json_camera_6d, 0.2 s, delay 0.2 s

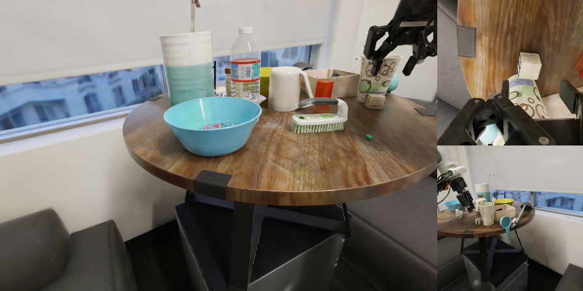R 385 -166 482, 12 69 71, -98 -5 21, 57. Camera 193, -6 -88 -47
{"arm": {"position": [0.385, -0.166, 0.482], "rotation": [-0.179, 0.723, -0.667, -0.976, -0.046, 0.211], "gripper": 0.057}}

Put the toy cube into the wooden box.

{"arm": {"position": [0.383, -0.152, 0.499], "rotation": [-0.183, 0.743, -0.644, -0.974, -0.050, 0.219], "gripper": 0.057}}
